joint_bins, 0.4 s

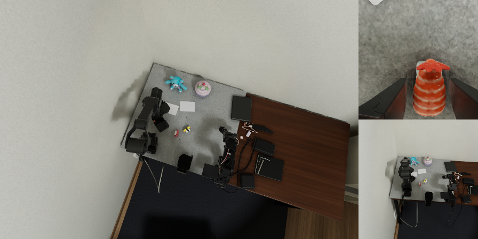R joints 7 72 31 -50 0 47, 158 20 19, -1 -1 -100, -64 -77 2, 31. Camera -168 -199 1183, 30 8 -95, 28 -96 1

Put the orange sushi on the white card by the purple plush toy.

128 126 131 123 128 128 0
